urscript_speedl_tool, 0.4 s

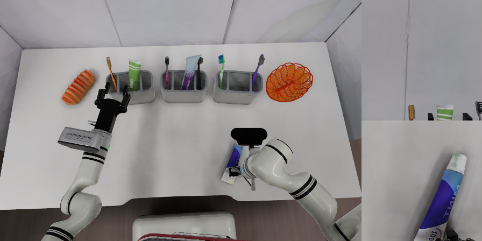R 200 868 87, 0 100 0, 100 0 0, 0. L -183 688 311, 19 8 98, 98 -3 -19, 48. Camera 877, 1 95 30, 100 -1 0

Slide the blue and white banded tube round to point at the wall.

speedl(in_tool([0.033, -0.095, -0.002, 0.00, 0.00, 0.00]), a=5) # right
rq_move(255) # right
speedl(in_tool([0.000, 0.000, 0.000, 0.00, 0.00, 0.00]), a=5) # left
rq_move(51) # left
